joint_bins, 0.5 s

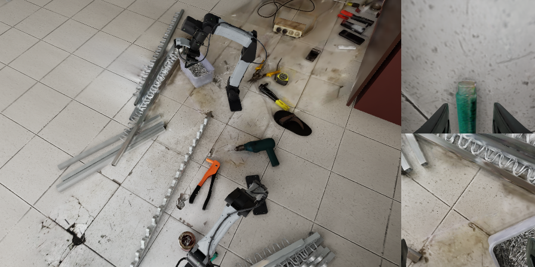R joints -13 77 99 -83 -7 -12, 278 -356 305, 49 1 -87, 1 -100 -1, 98. L joints 42 128 106 -72 -1 13, 303 593 42, -7 -4 -100, 49 -87 0, 37. Camera 325 724 1282, -6 -53 -85, -99 11 0

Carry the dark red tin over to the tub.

128 128 128 128 128 128 255 127 70 84 164 144 134 140
